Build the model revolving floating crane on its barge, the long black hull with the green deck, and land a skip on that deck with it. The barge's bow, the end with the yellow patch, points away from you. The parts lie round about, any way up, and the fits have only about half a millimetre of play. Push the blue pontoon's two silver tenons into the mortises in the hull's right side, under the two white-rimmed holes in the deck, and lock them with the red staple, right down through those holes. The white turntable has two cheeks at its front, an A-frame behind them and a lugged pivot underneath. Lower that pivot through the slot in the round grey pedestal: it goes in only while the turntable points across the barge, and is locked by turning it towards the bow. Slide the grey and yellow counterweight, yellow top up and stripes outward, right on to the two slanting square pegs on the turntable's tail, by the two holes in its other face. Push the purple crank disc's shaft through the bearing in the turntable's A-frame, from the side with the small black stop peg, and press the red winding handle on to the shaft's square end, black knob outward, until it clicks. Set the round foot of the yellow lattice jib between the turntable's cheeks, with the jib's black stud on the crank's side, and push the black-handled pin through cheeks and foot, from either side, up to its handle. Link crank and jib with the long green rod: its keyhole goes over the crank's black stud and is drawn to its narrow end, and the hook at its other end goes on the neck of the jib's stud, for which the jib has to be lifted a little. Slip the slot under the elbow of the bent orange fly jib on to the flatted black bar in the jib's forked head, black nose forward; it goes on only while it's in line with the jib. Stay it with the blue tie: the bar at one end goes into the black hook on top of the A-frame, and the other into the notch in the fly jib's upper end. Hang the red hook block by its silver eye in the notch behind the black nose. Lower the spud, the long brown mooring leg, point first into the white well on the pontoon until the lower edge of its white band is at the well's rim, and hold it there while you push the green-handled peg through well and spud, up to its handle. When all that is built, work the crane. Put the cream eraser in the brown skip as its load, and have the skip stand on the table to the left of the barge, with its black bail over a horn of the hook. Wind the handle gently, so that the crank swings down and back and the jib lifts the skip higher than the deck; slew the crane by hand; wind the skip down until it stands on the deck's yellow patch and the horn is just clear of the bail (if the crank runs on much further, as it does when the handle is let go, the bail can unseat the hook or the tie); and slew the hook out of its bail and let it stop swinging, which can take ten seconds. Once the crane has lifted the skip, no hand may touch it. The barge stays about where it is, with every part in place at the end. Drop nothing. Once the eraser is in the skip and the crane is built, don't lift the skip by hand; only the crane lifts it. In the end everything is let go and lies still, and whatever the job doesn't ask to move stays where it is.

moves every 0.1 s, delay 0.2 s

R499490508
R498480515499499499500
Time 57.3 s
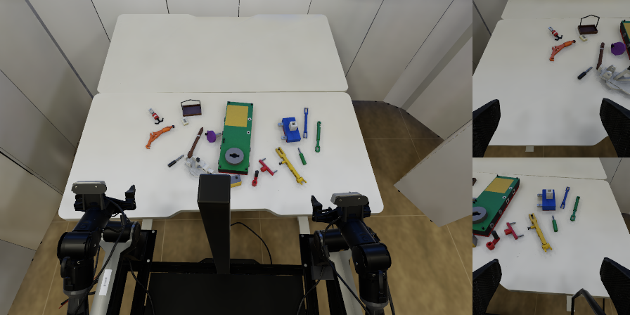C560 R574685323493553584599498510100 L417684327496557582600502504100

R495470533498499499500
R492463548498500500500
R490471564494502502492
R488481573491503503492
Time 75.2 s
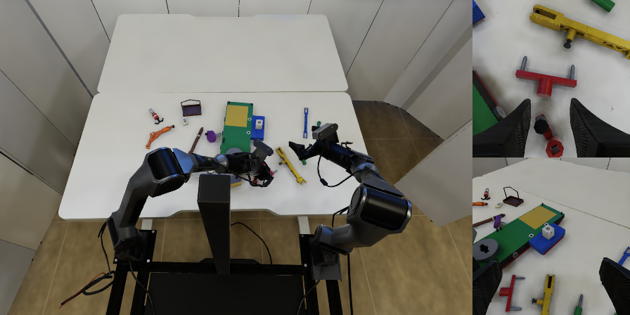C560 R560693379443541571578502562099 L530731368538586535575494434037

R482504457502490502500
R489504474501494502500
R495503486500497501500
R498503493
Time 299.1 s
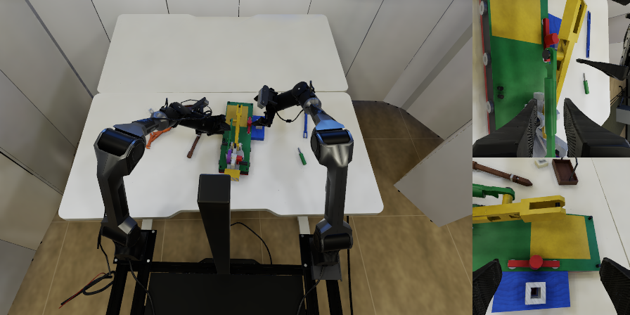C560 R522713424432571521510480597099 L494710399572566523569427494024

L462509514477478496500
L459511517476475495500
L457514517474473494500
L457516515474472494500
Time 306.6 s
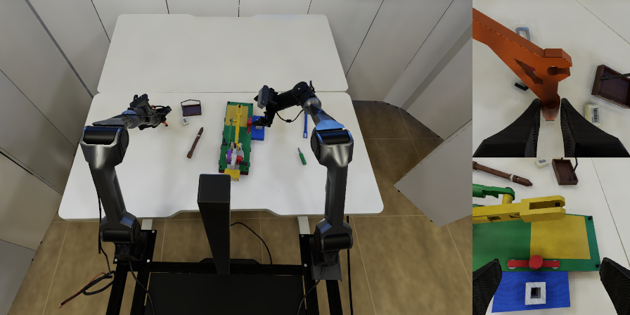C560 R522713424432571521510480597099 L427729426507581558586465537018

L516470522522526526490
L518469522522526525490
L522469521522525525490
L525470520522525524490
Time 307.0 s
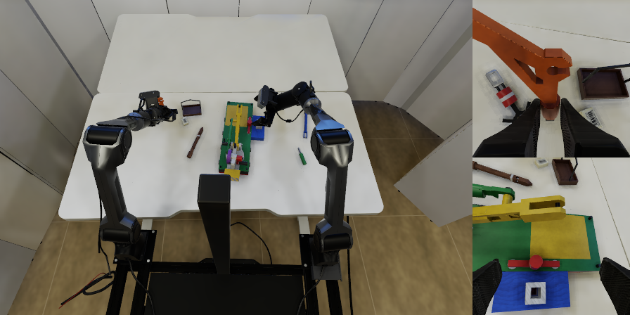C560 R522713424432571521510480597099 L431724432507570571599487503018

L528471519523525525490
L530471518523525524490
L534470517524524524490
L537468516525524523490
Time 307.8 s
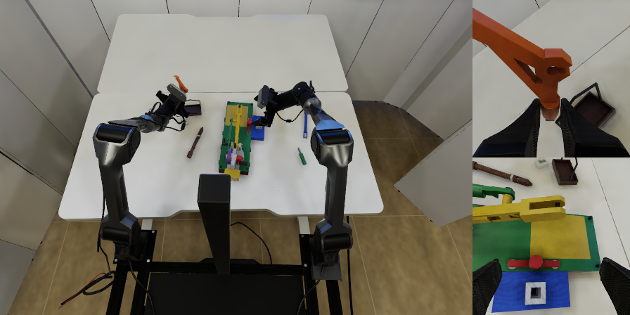C560 R522713424432571521510480597099 L452711443527537589574551456018

L549462507530523519490
L550463504531523518490
L552465500532523516490
L553466497532522515490
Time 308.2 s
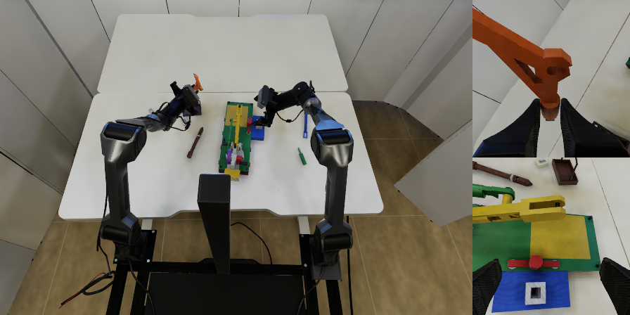C560 R522713424432571521510480597099 L465704446542521588551575458018

L553467493532522514490
L553469490532522514490
L553472486533523513490
L552475483533523513490
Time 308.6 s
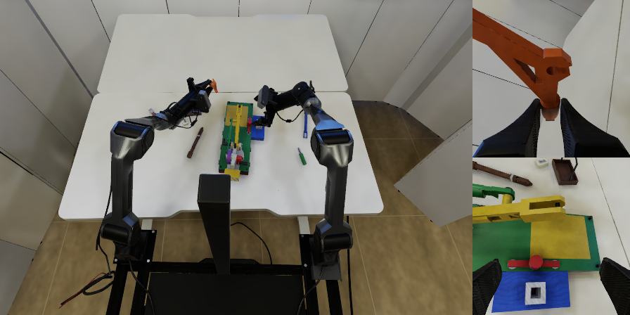C560 R522713424432571521510480597099 L481698445561503579526594476018

L550481480533522512490
L548485478532522511490
L542490479528520509490
L536494480525518508490
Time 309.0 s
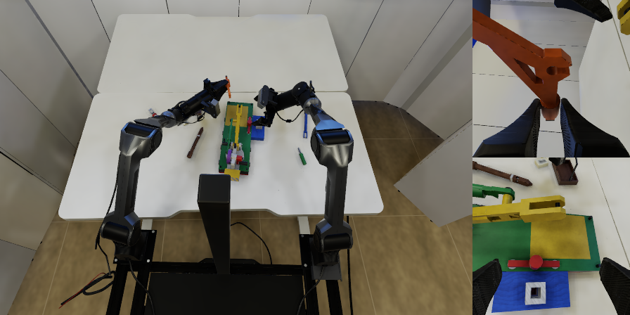C560 R522713424432571521510480597099 L498695441579490560508599506018

L525501487518513505490
L517507493512509502490
L509503496507505500490
L504496496504504499490
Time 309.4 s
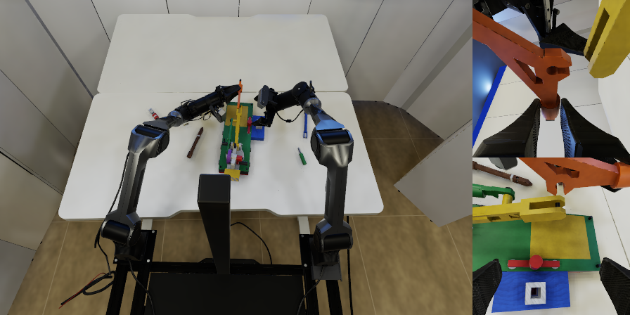C560 R522713424432571521510480597099 L509698437590485541501595531018

L502490495502503498490
L502486495502503497490
L502487496502502497490
L502487496501502497490
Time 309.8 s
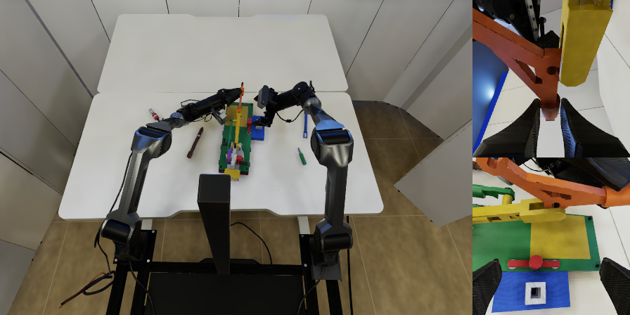C560 R522713424432571521510480597099 L509701437590486540500594533018

L501489497
L501491498
L501492498
L501493499
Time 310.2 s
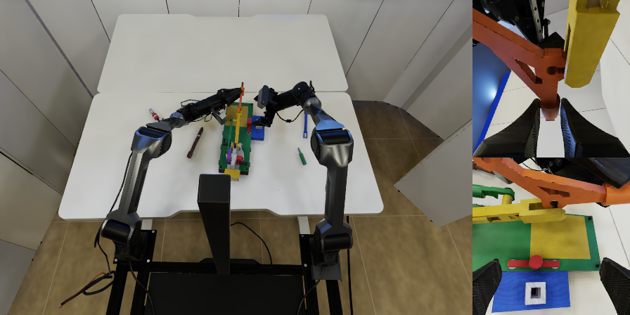C560 R522713424432571521510480597099 L509700436591484539502594533018

L501494499
L500497500
hold
hold
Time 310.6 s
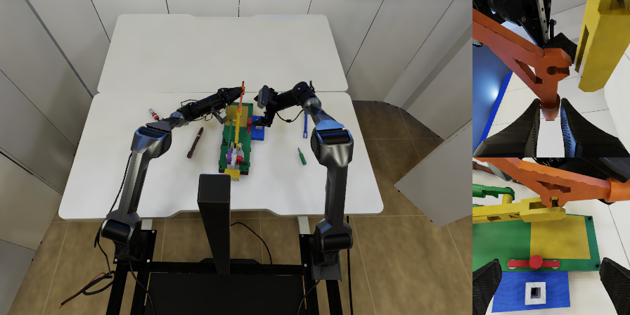C560 R522713424432571521510480597099 L510698436591483538503594534018

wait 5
L496500502500499500490
L494499503501497500490
L493499503501497499490
L493501503
L495503503
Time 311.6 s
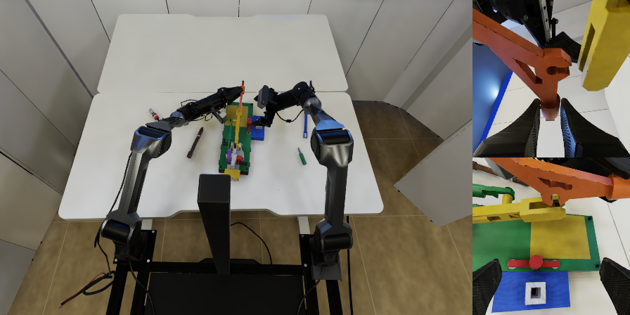C560 R522713424432571521510480597099 L510697436590482539504594534018

L496503503
L496504502
L496504502
L497504502
L497504502
L497504502
L497503502
L498503501
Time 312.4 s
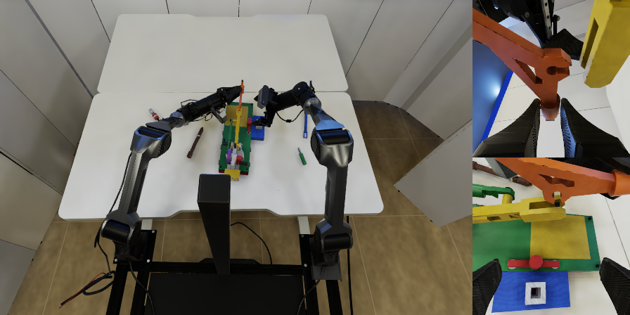C560 R522713424432571521510480597099 L509697436590481540504594534018

L499503501
L500503500
L500502500
hold
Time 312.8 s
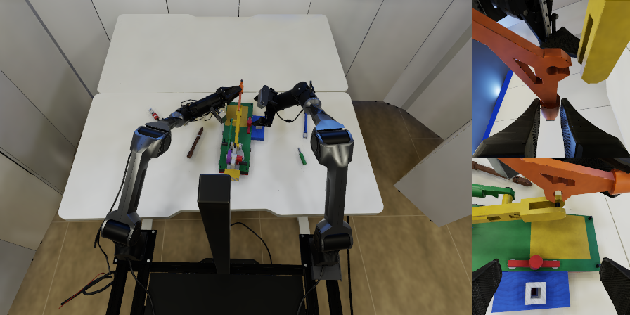C560 R522713424432571521510480597099 L509697436590481540504594535018

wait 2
L500501500
L499502500499500501490
L499503500
L500503501
L500504501
L501504500
L502504500
L503503500
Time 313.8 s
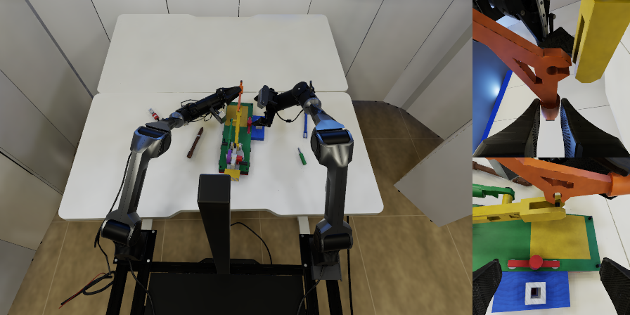C560 R522713424432571521510480597099 L508698437590482540504594534018

L503502500
L502502501
L502501501
L503502501
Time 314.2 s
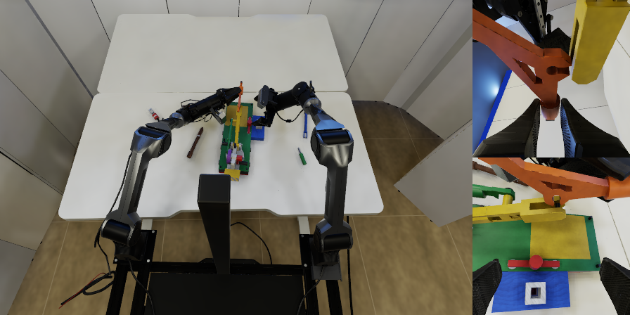C560 R522713424432571521510480597099 L508699437590482540503594534018

L502502501
L502502501
L501503502
L499504502
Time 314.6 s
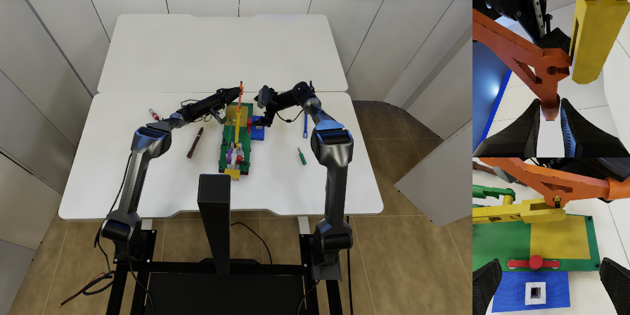C560 R522713424432571521510480597099 L508699437590482540504594534018

L499504502
L500503501
hold
hold
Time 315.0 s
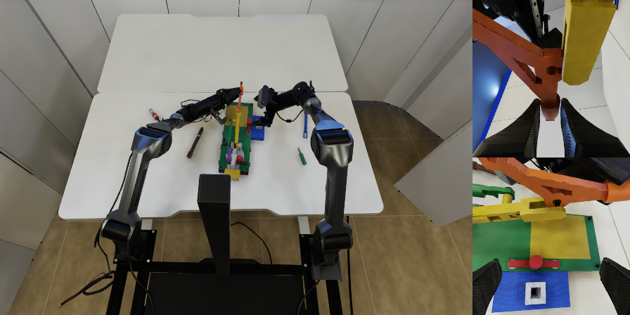C560 R522713424432571521510480597099 L509700437590482540503594534018

hold
L500502502
L500505503
L500507503
L500509503
L500509503
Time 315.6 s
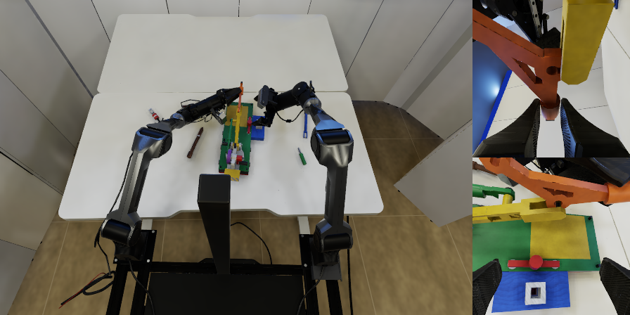C560 R522713424432571521510480597099 L509701437590482540504594535018

L499508504
L499506503
L500503501
hold
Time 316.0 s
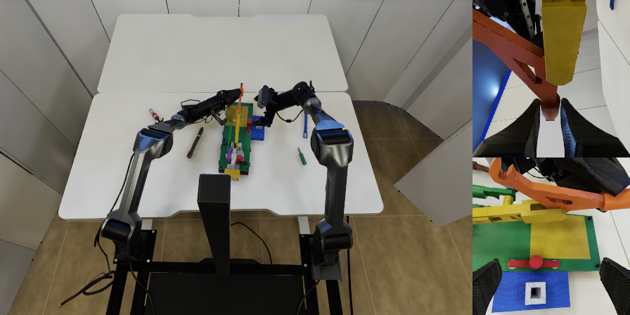C560 R522713424432571521510480597099 L509703438590482540504594535018

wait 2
R505501503498504499500 L501503501496500500490
R511501505496508499500 L502505501492501500490
R518500509494516499500 L502507502488501501490
R526499514493521499500 L501508502486500502490
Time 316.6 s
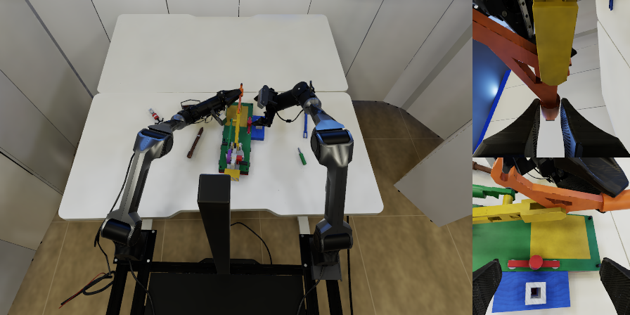C560 R523713424433571522511481598099 L509704438590482540504594533018

R534497517492528500494 L501507502485500502490
R539496518490532501493 L501507502485500502490
R543498515489535501479 L500505501489500502490
R545501513489536500483 L500502501494499501490
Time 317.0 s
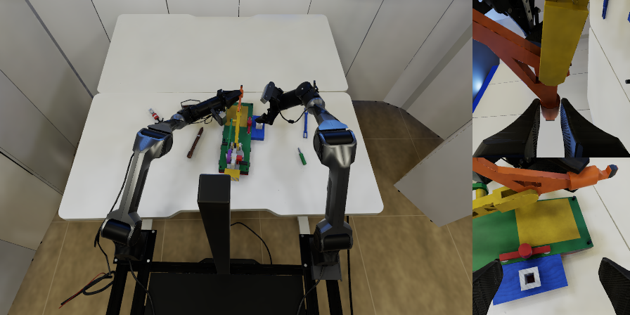C560 R530713427439573530534490593095 L509706439590489542503598519018

R546505508489537499475
R546507505488537499482
R547510501489538498475
R549511498490538497483
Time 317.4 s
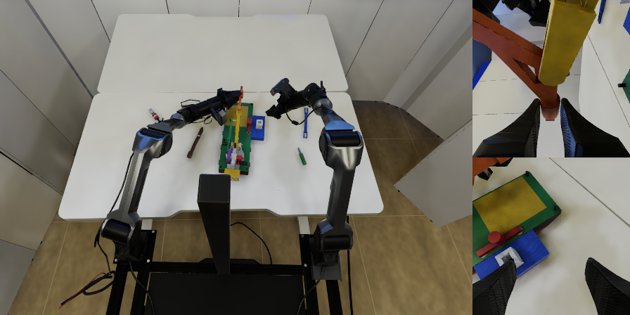C560 R543714430453578542568501573064 L509707439590492542503599512018

R551513496492538496478
R553513495494538495485
R555513495496537495492
R556513495499537496500
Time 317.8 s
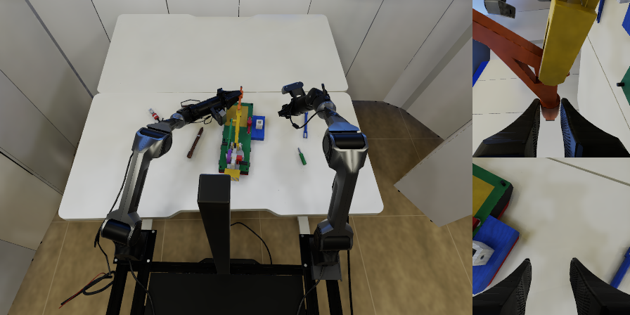C560 R558719428475585546592507538034 L509707439590493543502599512018

R552513497501533497500
R547513500503529498500
R534516507503519498500
R523521512503512499500
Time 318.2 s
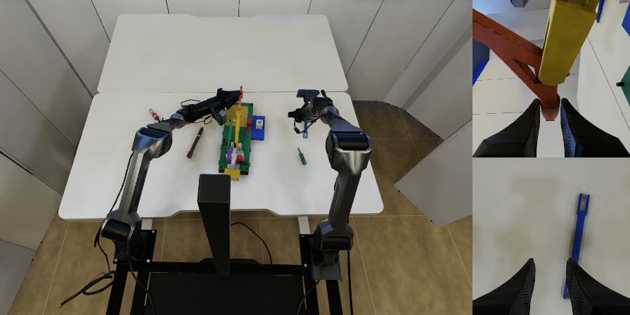C560 R574725425498588548600503499029 L509707439590494543502599511018

R512518510502505499500
R506510508
R504501506
R504498506
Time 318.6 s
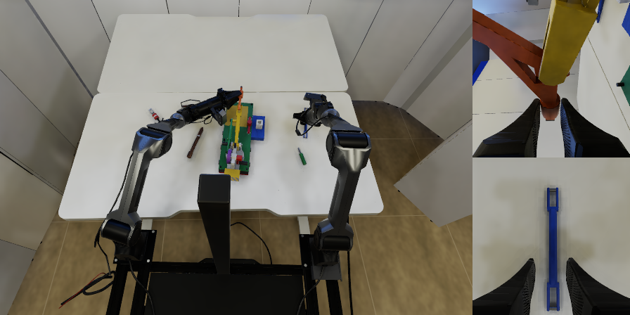C560 R581731426505587548599502485029 L509707439590494543502599511018

R504498506
R504498505
R503499504
R502500502
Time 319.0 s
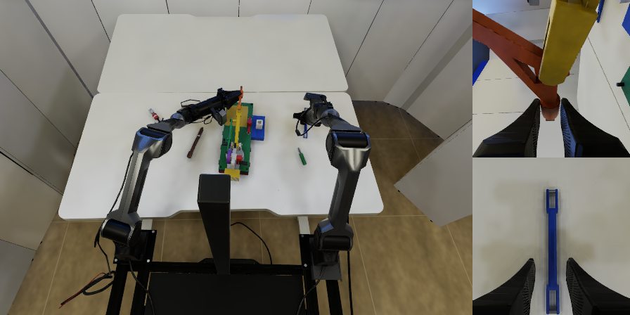C560 R581731427505587549599502485029 L509707439590494543502599511018

hold
hold
hold
hold
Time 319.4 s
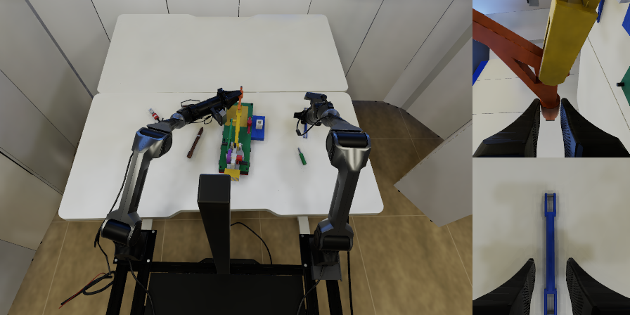C560 R582731428506586550599502485029 L509707439590493543502599511018

R500507505
R501513508
R501514508
R501513507
R500511506
R500509506
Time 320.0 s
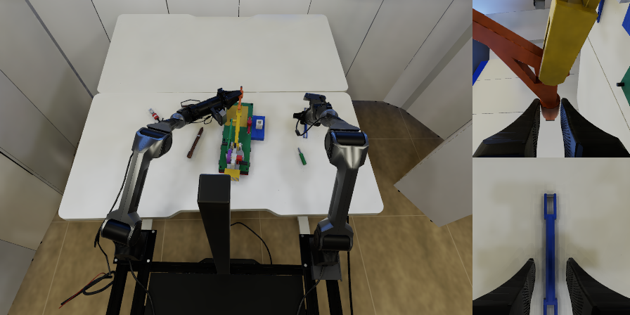C560 R582735430506586550599502485029 L509707439590493543502599511018

R500508505
R500506504
R501506504
R501506505
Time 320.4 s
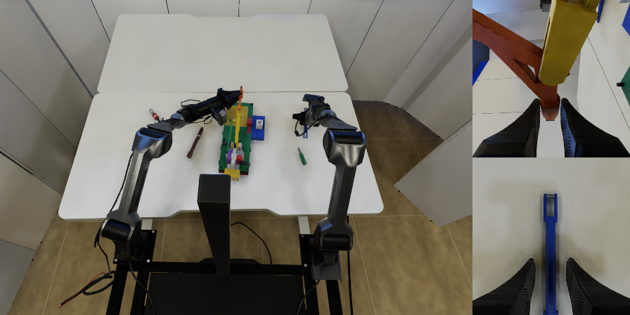C560 R582738432506586550599502485029 L509707439590493543502599511018

R501506505
R500504503
R500502501
R500500500501500499471
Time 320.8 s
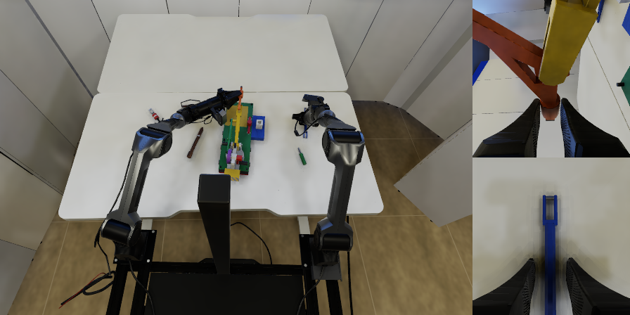C560 R582740433506586550599502485029 L509707439590493543502599511018

R500500500501500499471
R499500499500500500486
R498501498499500500491
R498501497499500500491
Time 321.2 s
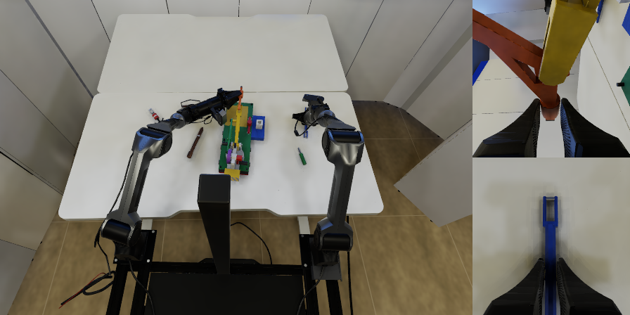C560 R583740434507586551599501484010 L509707439590493543502599511018

R498501497499500500491
R499501498
R500501498
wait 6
R498489499
R496477499
R480466494499498500491
R465458492500497500491
R450455488500496500491
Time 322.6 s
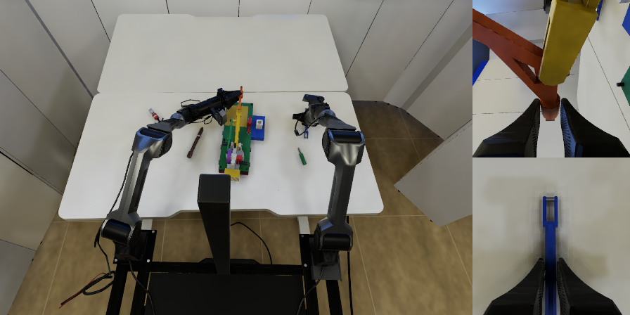C560 R582738432507587548599500484010 L509707439590493543502599511018

R442457483499496500491
R440459479499496499491
R441459477499497498491
R442457476501498498491
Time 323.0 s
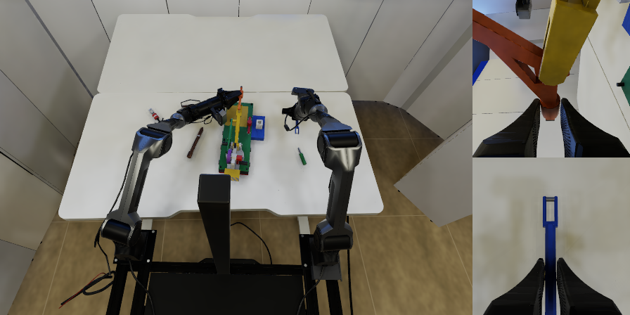C560 R564723427506588547599499489010 L509707439590493543502599511018

R443456476502498498491
R444453477504499498491
R445451477505500499491
R444451476506501500491
